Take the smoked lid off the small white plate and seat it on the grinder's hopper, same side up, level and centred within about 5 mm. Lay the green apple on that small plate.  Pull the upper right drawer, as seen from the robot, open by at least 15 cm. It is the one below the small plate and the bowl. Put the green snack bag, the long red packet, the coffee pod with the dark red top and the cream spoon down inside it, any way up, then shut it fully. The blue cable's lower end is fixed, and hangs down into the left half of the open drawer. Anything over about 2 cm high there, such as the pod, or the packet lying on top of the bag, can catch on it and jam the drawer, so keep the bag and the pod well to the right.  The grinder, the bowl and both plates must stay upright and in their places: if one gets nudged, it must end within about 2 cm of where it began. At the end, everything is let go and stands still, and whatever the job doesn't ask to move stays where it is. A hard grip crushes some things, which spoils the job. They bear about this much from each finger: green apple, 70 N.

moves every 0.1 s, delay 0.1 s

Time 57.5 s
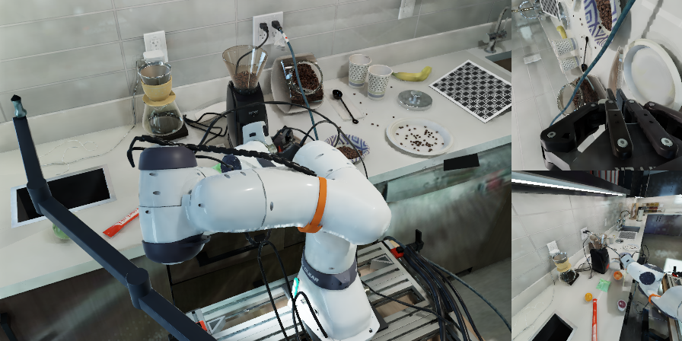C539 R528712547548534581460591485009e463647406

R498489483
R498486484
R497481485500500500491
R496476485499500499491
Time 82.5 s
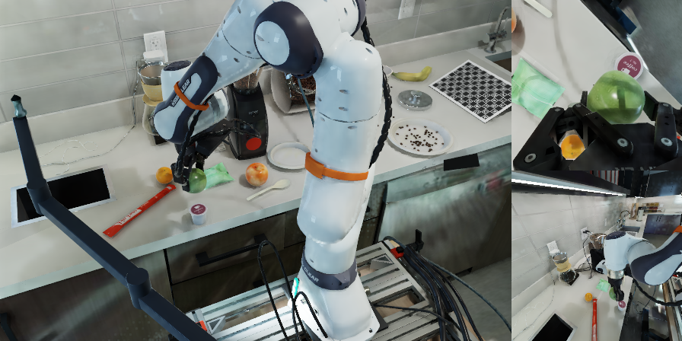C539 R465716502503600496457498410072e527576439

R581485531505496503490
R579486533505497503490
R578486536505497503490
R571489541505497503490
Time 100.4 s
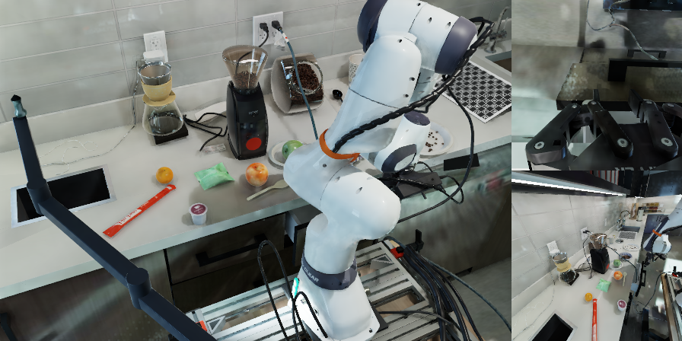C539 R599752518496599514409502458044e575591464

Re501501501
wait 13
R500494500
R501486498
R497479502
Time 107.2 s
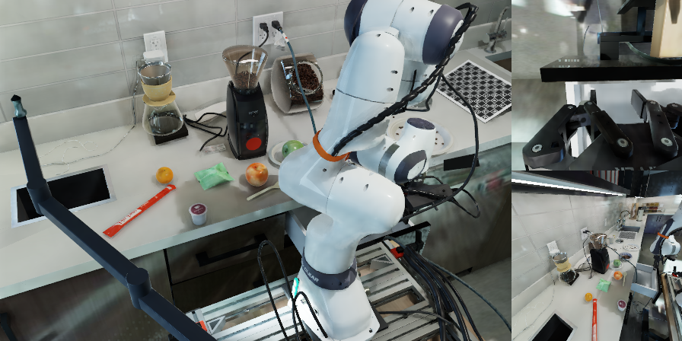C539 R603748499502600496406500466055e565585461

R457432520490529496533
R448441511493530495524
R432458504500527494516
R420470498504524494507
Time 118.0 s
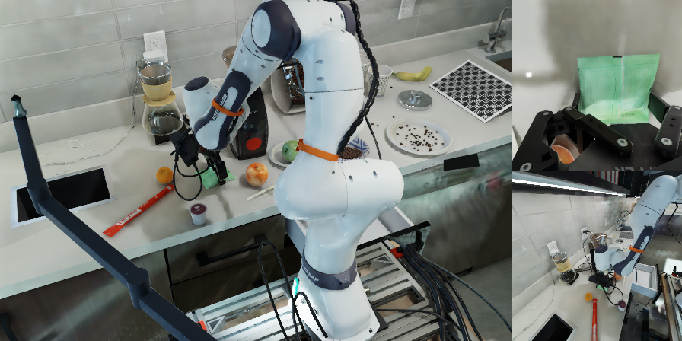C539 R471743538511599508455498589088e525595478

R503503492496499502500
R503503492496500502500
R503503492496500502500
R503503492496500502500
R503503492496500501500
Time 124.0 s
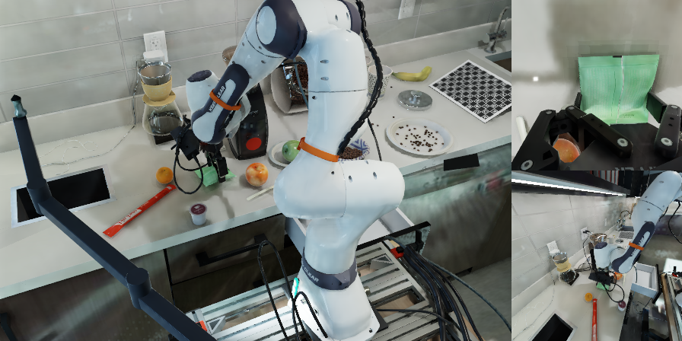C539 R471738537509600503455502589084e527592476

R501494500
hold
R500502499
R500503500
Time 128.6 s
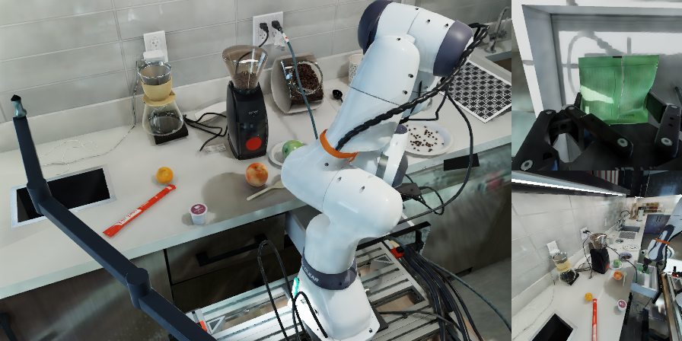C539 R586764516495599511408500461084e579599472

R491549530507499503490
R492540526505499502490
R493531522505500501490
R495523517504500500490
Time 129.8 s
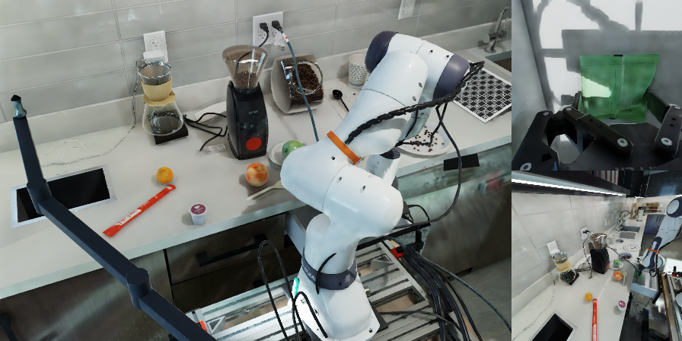C539 R584782524492598516408498461088e586618484

R499501504
R498502502
R499501502
hold
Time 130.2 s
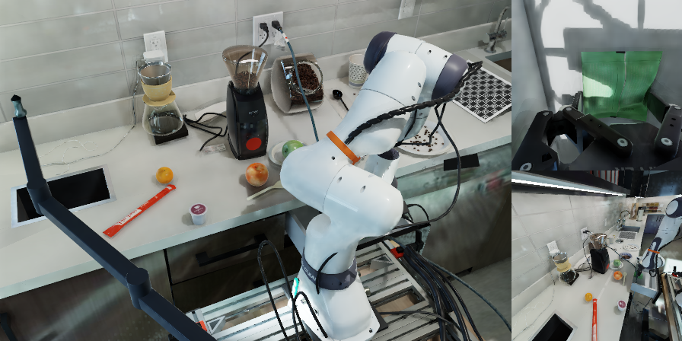C539 R583783525492598517408500460088e586619484

hold
R500501500
R500503499
R500498498
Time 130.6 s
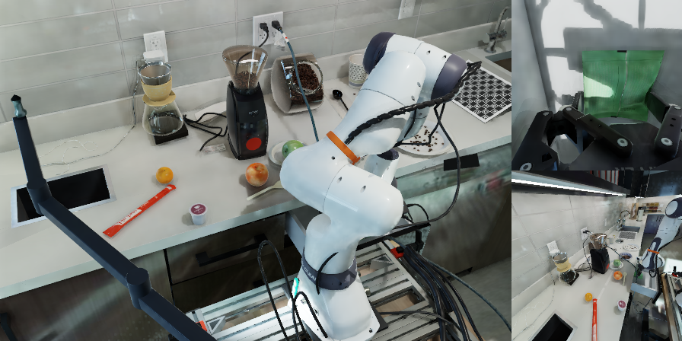C539 R584783525493598517408500460088e585618484

R500492498
R500483497
R501475495
R501472494
R500472493
R498478491
R497483491
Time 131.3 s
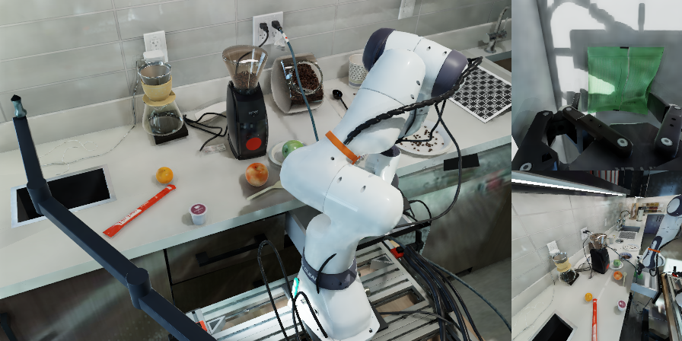C539 R585778526494598519408502460088e584616483

R496487491
R496489492
R496490492
R496490493
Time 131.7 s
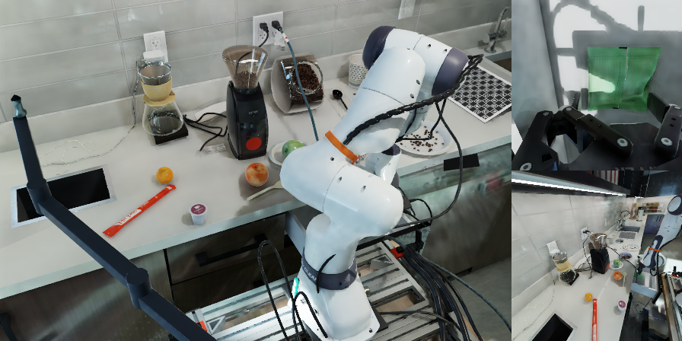C539 R585778525494598519408502461088e584614482

R497491493
R498492495
R499495497
R499498499
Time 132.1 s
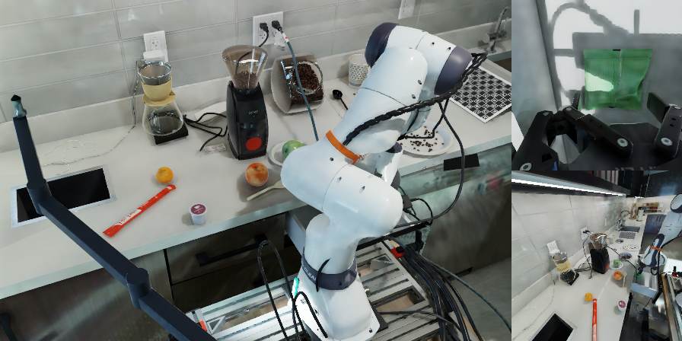C539 R584775523493598517408500461088e585612480

hold
R499502501
R499503502
R500503502
R500503502
R500503502
R500503502
R500503502
R500503502
R501494498499500499500
R503485495498500499500
R506460486494501497500
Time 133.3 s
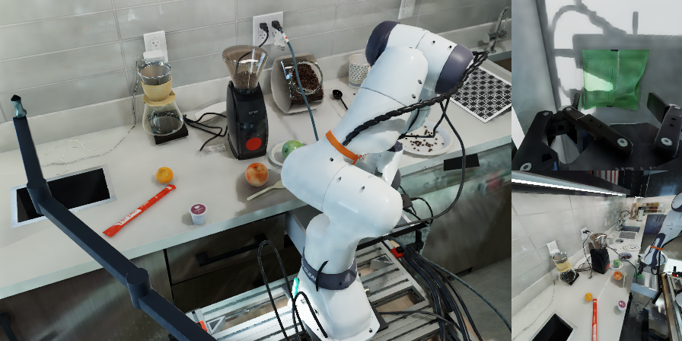C539 R584774523492598517408499460088e583608478

R509436478491502495500
R508413474489507490483
R505398472488511486483
R493395474488516485469
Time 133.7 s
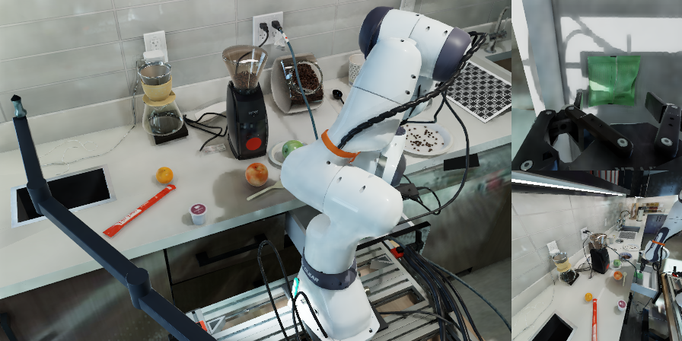C539 R589759518500600506407502464075e572596470

R479396479490519485478
R456412483496521491484
R442429483500521497493
R427449483505520503500
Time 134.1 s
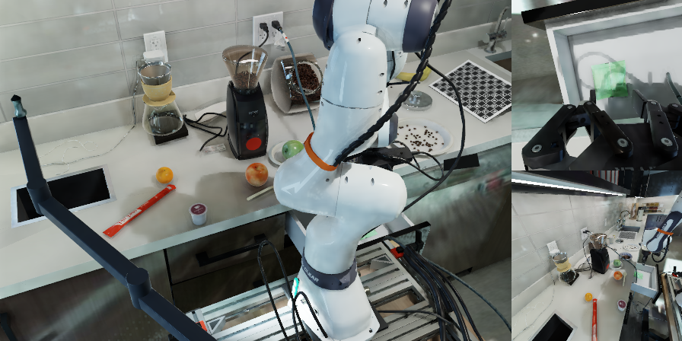C539 R579731516513599496402512484051e550578451

R419463485507520507500
R410471486509520509500
R406474488509519510500
R406476487508518509500
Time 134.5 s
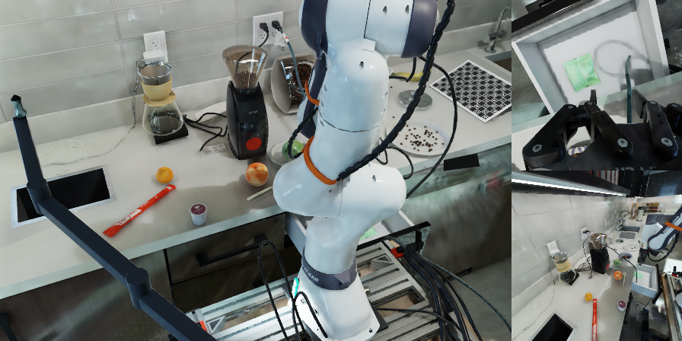C539 R557724514507600501400507502051e545574436

R407478487507517509500
R408482485505516507500
R409486484503515506500
R410491483501514504500
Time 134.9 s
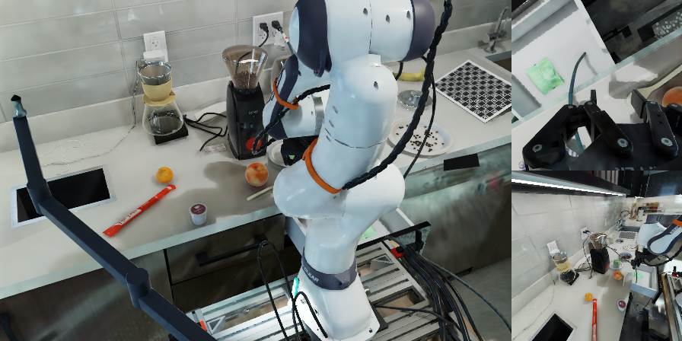C539 R529719512501600507402500518051e540573427

R410495483500513503500
R411498483499512502500
R410499485498512502500
R408501487496512503500
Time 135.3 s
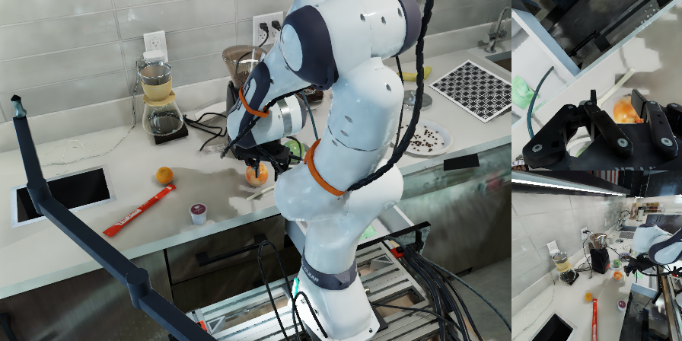C539 R502717507502600509404499529051e535573425

R407504488495512503500
R405506488495512503500
R404507488494512503500
R405508488494512502500
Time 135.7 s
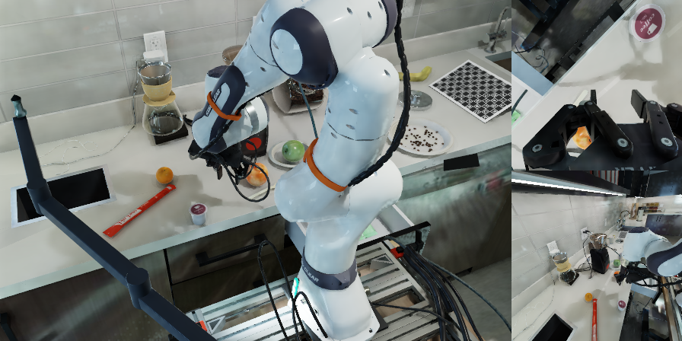C539 R472716503501600507409498541051e529575433

R405508489494512501500
R405509490494512501500
R404509490494511501500
R406510490494511501500
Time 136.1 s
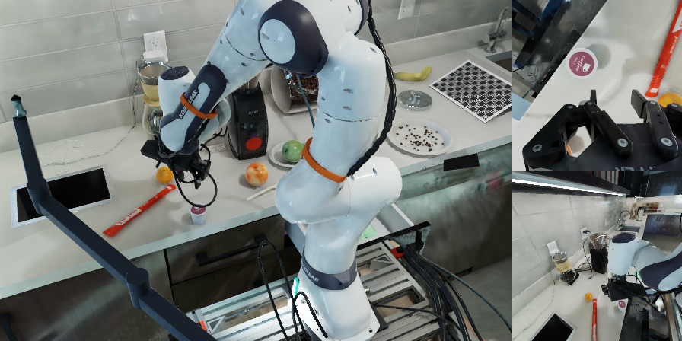C539 R445716499500600506414498551051e522578445

R409510489494510501500
R422510491494509500500
R433510493495508500500
R452509497496506500500
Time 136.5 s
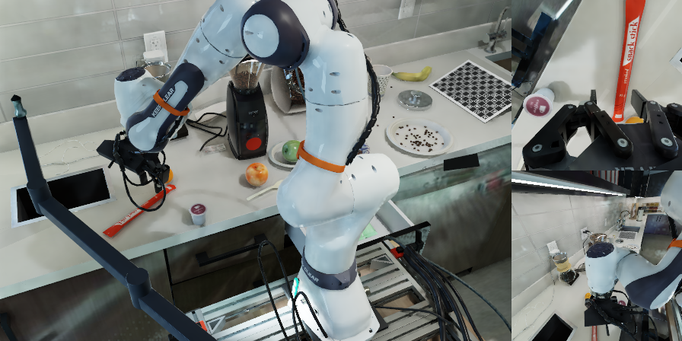C539 R425717496500600503418498557051e515583455

R465509499497504499500
R480507500498502499500
R488505500
R493504500
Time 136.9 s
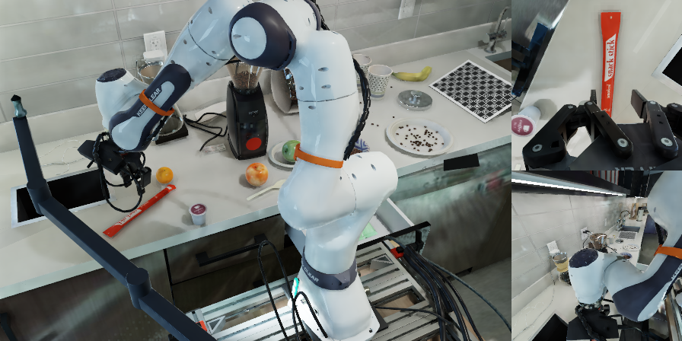C539 R417718496499600501420499560051e510587460

R496503499
R497503498
R497503498
R497503498
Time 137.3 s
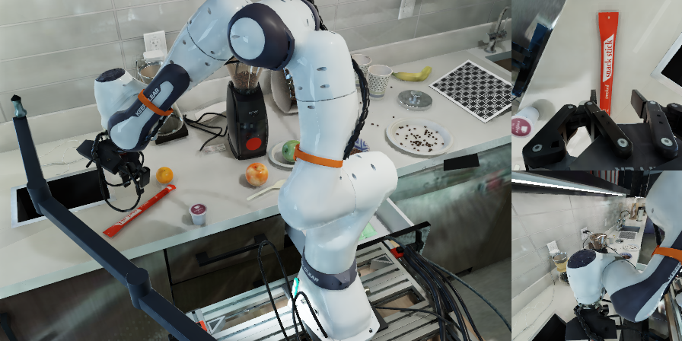C539 R417719496500600501420499560051e510588461

R497502498
R498501499
hold
hold
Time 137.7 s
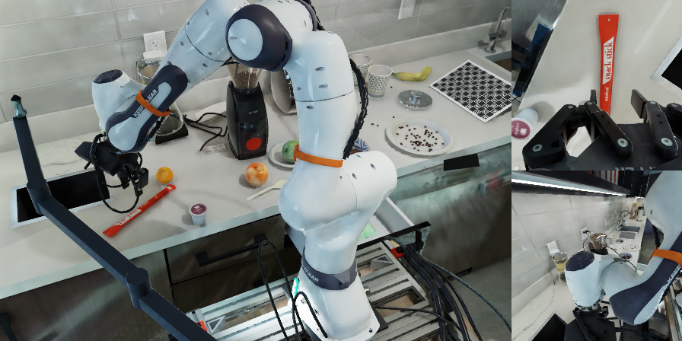C539 R416719496500600500420500560051e509589461

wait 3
R504508503
R508517507
R509535508
R508551509
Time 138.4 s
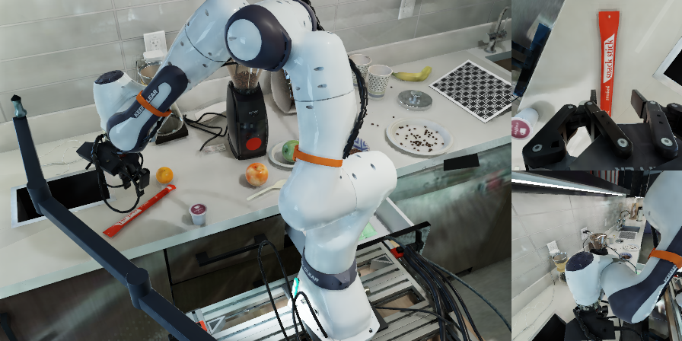C539 R418722498502600500421502561051e508590463

R503553505
R500550501
R497536499
R494523500
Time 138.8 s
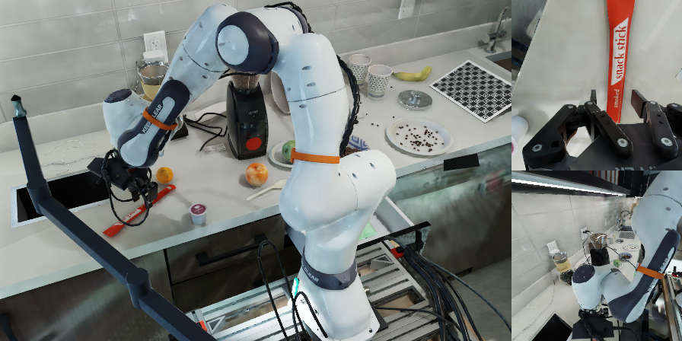C539 R421738499503600499420503560051e504596468

R493510501501500503500
R493503502501500503500
R493500503502500503500
R494499502502500503500
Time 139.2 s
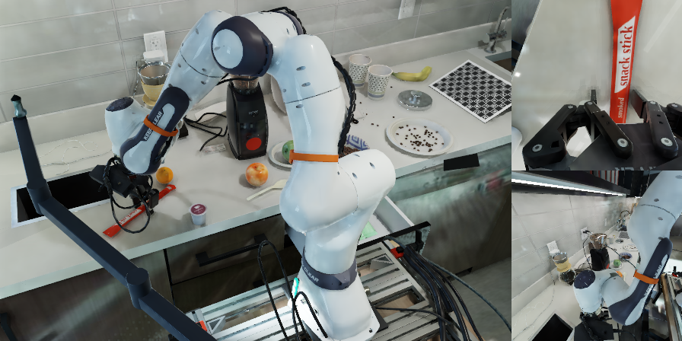C539 R420740498503600498421503561051e502598469

R495500502502499503500
R496500501501499503500
R497501501
hold
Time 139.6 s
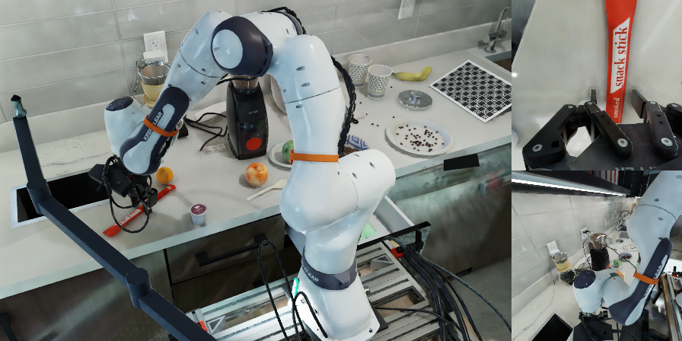C539 R419740499501600500420501560051e502598469

hold
R502500499
R502500499
R502499499
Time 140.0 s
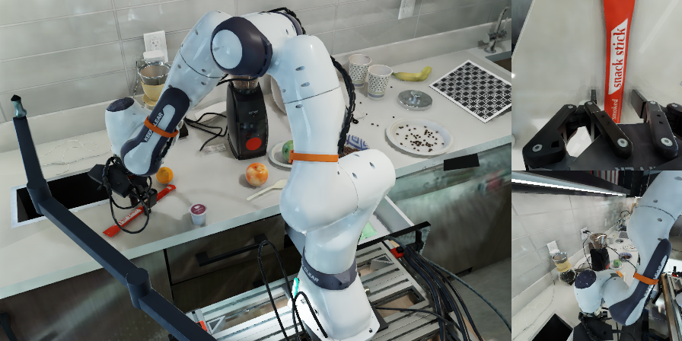C539 R418740499500600500420500560051e502598470

R502499500
R502499500
R501498500
R501498500
R501498500500500500460
R501498500500500500460
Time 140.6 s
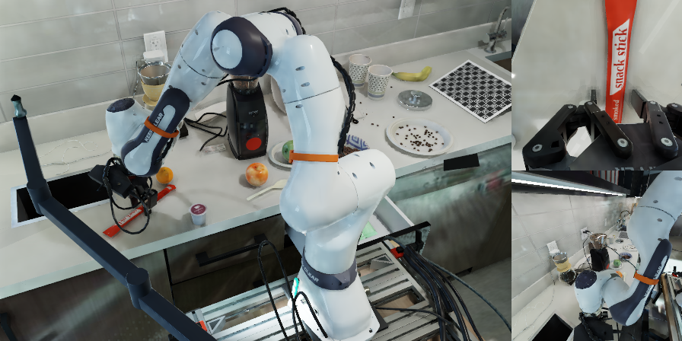C539 R419741499500600500420500560047e502598470

R501498500500500500460
R502498499500500500462
R502498498500500499471
R502498498500500499472
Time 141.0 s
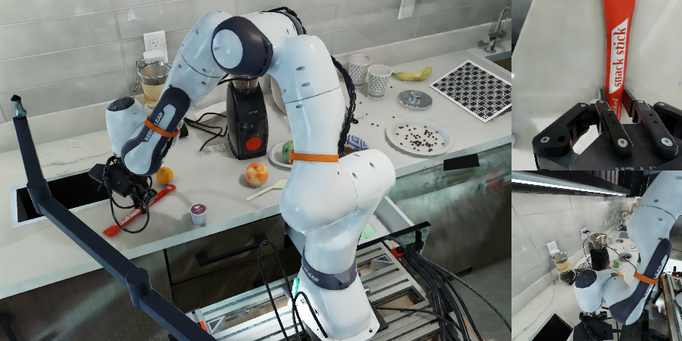C539 R419740499500600500420500560028e502598469

R502498498500500499472
R502498498500500499472
R502498498
R502498498
R502498498
R501498499
R500498499
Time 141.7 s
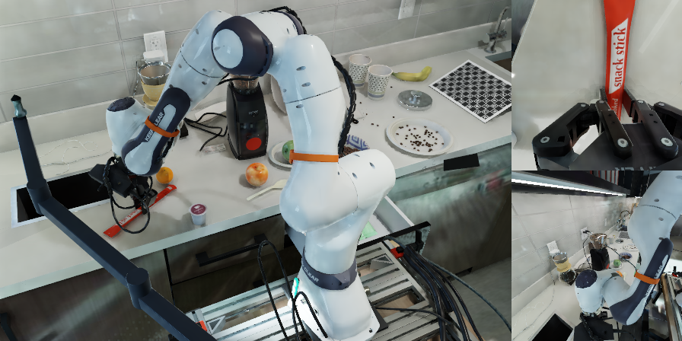C539 R419740499500600500420500560028e503598469

R500498499
hold
hold
hold
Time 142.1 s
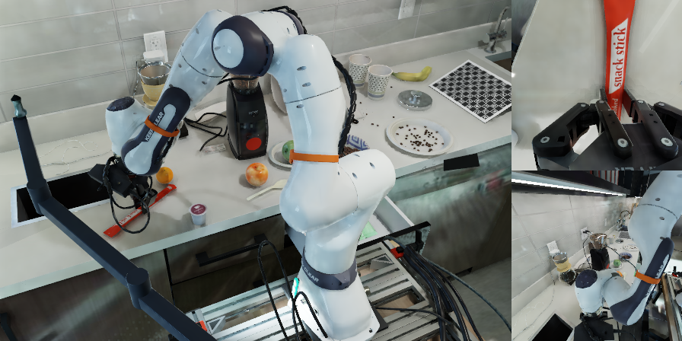C539 R419739499500600500420500560028e503597469

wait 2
R499491499
R500481498
R500458494
R502437491
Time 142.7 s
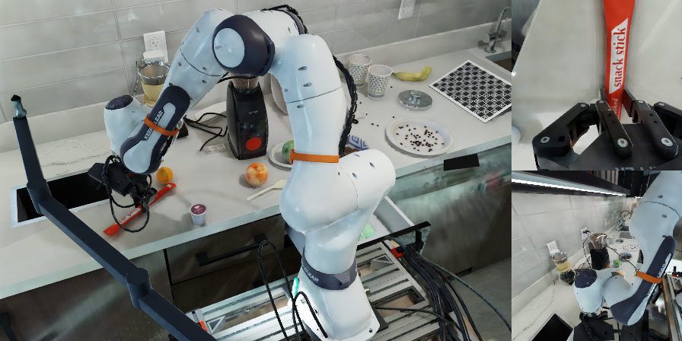C539 R419736498501600501420500560028e505594466

R520435493499492501490
R538441497499484501490
R565462504499474501490
R583481509499466500490
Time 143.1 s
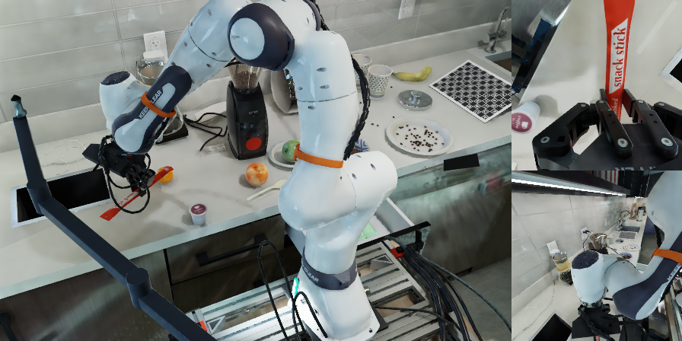C539 R424718497500600500414500551028e513585457

R593492511500462500490
R594496512500460502490
R591495512501459503490
R590493513502458504490
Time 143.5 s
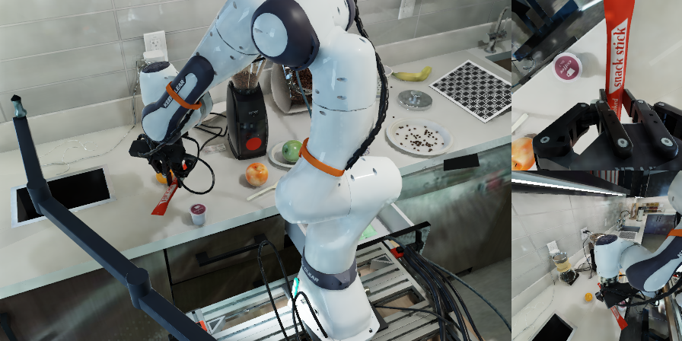C539 R452717500503600497401503515028e523578446

R589491514503457504490
R588490515504457504490
R588490517504457504490
R587491518504457504490
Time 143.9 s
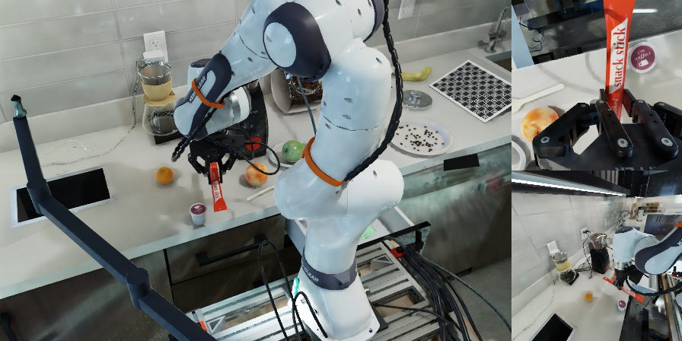C539 R480715503503600496404502473028e530574432

R586491518504457504490
R585492518503457504490
R584494516503457503490
R583496515502457503490
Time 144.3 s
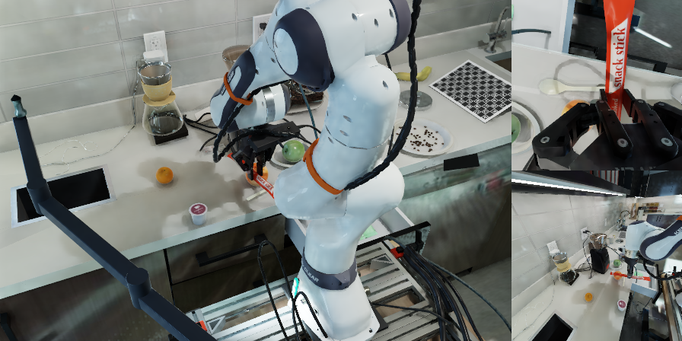C539 R510714507501600496427498432028e535573423

R582500511501456501490
R582504508500456499490
R581509503499455498490
R580512499498455497490
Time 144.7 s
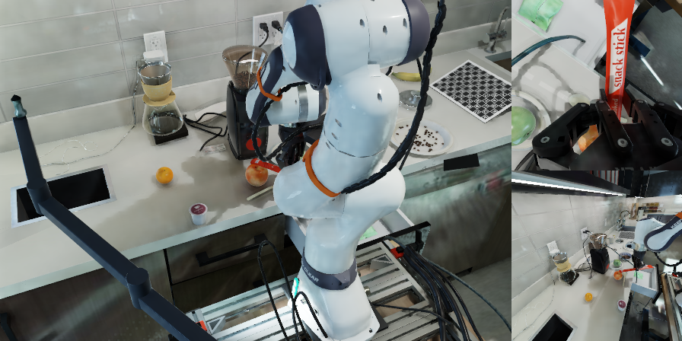C539 R532715507503600495457496410028e539573421

R579516497497455496490
R578519497497454496490
R575522497497455496490
R573525498496456497490
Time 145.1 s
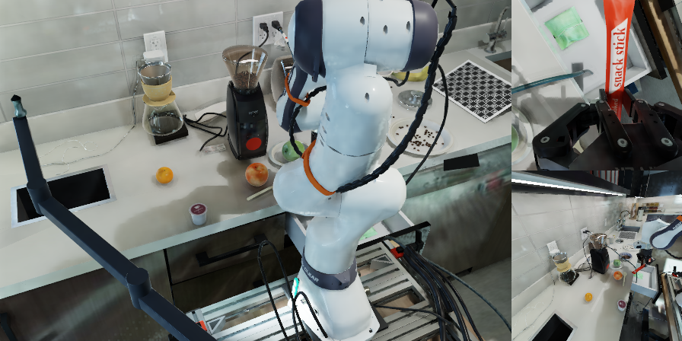C539 R555719503511599492500492400028e541573424

R559531500498464499490
R546537503499472501490
R529547505501481504490
R518554507502487506490
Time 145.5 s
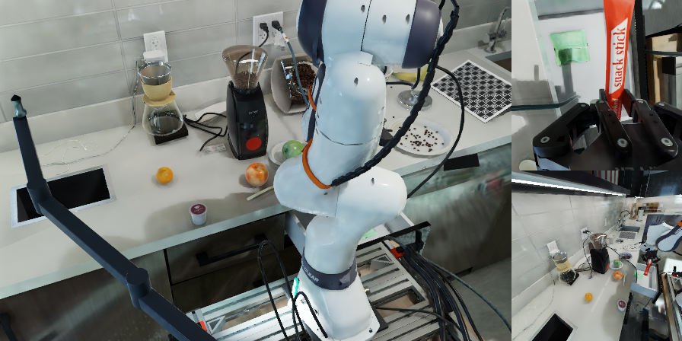C539 R570726501514599493528490405028e545574433

R511561508503491508490
R508566509504494508490
R508568510504495508490
R509569510504496508490
